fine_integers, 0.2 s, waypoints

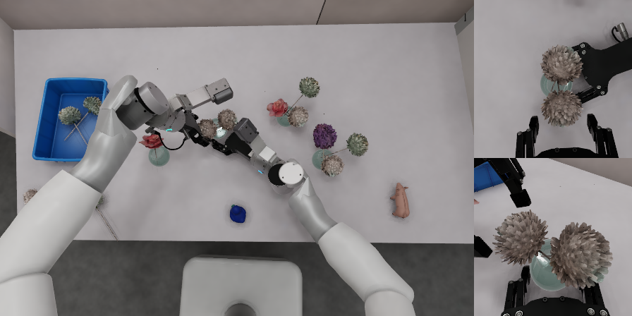R 603 20 23, 64 69 -34, 74 -68 0, 60. L 584 69 101, 16 -30 -94, -89 -46 0, 66. Camera 295 -15 895, 25 -1 -97, -4 -100 0
60286,2030,2344,-20625,-9101,-14448,5961,58362,6884,10134,24989,-15300,4455,6559

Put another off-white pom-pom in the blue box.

60304,2024,2344,-20641,-9104,-14444,4678,58515,6259,9430,24989,-15230,4445,6574
